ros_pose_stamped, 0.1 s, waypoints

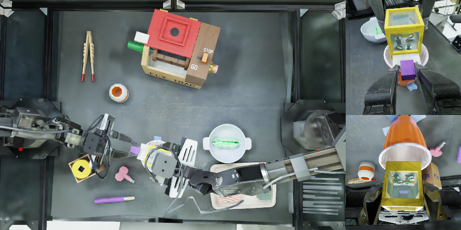R -82 39 161, 20 68 -71, -95 30 1, 52. L -61 109 146, -27 -89 -36, -96 29 0, 19. Camera -8 -1 910, 6 0 -100, 1 -100 0
right_pose: {position: {x: -0.0820, y: 0.0386, z: 0.1611}, orientation: {x: -0.546, y: 0.745, z: 0.231, w: 0.306}}
right_gripper: {position: 0.0523}
left_pose: {position: {x: -0.0613, y: 0.1091, z: 0.1456}, orientation: {x: 0.493, y: -0.661, z: 0.337, w: 0.454}}
left_gripper: {position: 0.0194}

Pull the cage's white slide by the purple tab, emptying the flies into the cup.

right_pose: {position: {x: -0.0822, y: 0.0390, z: 0.1618}, orientation: {x: -0.551, y: 0.740, z: 0.230, w: 0.309}}
right_gripper: {position: 0.0402}
left_pose: {position: {x: -0.0518, y: 0.1407, z: 0.1446}, orientation: {x: 0.496, y: -0.659, z: 0.339, w: 0.452}}
left_gripper: {position: 0.0073}
